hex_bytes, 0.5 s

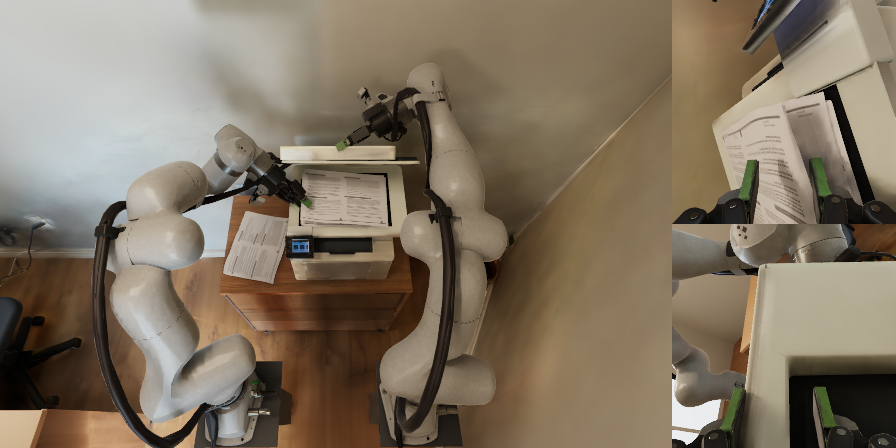R 18 826 708, -86 30 -41, -1 79 61, 52. L -95 1023 627, 71 58 -40, -52 81 27, 41. Camera 1348, 1 88 48, 100 -1 0

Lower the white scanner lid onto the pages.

7FF7FB8057F77F2803FF39008E25668976BE7168F0
